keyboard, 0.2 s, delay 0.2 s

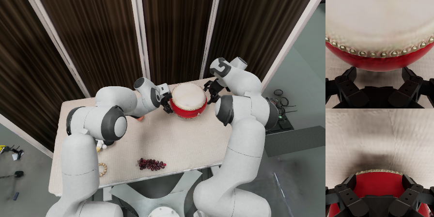R 254 1056 777, -51 85 -13, 25 0 -97, 85. L 21 1054 717, 50 86 13, 26 0 -97, 85. Camera 1106, -2 83 55, 100 2 0

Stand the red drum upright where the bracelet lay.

R> r7 x1 L> r6
